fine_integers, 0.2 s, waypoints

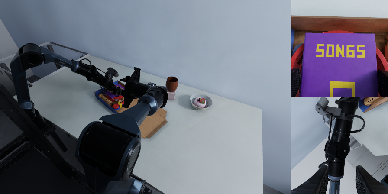R 269 -81 269, 27 90 -34, -70 -6 -71, 32. L 421 124 51, 55 -11 -83, -21 -98 -1, 89. Camera -109 -429 657, 63 39 -67, 52 -85 0
26949,-8073,26870,-16923,9252,2829,3155,42077,12432,5116,29384,-3226,9009,8880

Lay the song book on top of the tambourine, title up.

28902,-7670,26256,-17768,8512,2294,15,42113,12570,5427,29384,-3226,9009,9980
